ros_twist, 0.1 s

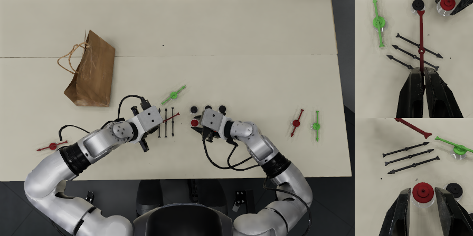R 278 -49 45, 26 78 -58, 94 -33 -2, 24. L 270 67 79, 26 -53 -80, -89 -45 1, 3. Camera 149 7 860, 18 0 -98, -2 -100 0

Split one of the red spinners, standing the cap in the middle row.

right_twist: {linear: {x: -0.001, y: -0.004, z: -0.002}, angular: {x: -0.03, y: 0.03, z: -1.05}}
right_gripper: {position: 0.000}
left_twist: {linear: {x: -0.010, y: 0.081, z: -0.039}, angular: {x: -0.01, y: -0.05, z: 1.29}}
left_gripper: {position: 0.000}
